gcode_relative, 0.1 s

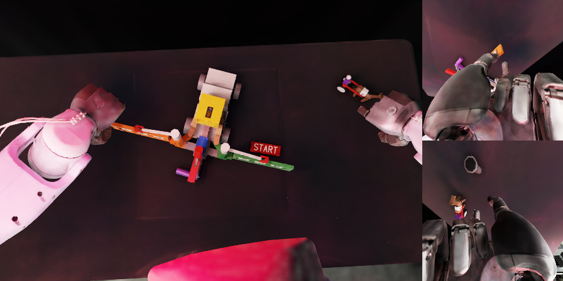R 411 -398 90, 11 -30 -95, -94 -34 -1, 37, tips -54 -66 200, -50 -112 201, -28 -75 101, -8 -76 93, 11 -84 84. L 479 227 135, 9 19 -98, 94 -34 2, 16, tips -45 82 193, -44 106 191, -28 79 97, -7 80 91, 12 87 82. Camera 240 24 946, 20 -2 -98, -11 -99 0

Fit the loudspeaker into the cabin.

T1 G91 G1 X-0.9 Y-5.2 Z-2.7 A0.0 B0.1 C-0.6 S36.4
T2 G91 G1 X0.0 Y0.0 Z0.0 A0.0 B0.0 C0.0 S18.5
